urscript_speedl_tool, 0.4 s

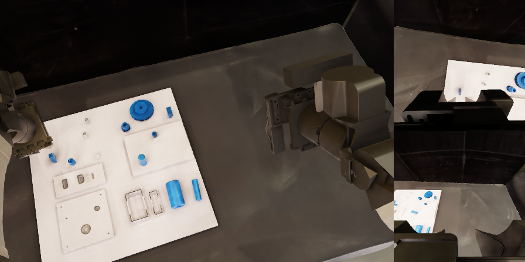R 167 543 271, -25 66 71, 95 0 33, 74. L -346 685 287, -18 90 40, 90 -1 43, 24. Camera 766, 0 90 43, 100 0 0

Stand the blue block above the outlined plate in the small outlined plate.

speedl(in_tool([0.000, 0.000, 0.000, 0.00, 0.00, 0.00]), a=5) # right
rq_move(0) # right
speedl(in_tool([-0.001, 0.000, 0.002, 0.01, 0.00, -0.01]), a=5) # left
rq_move(174) # left
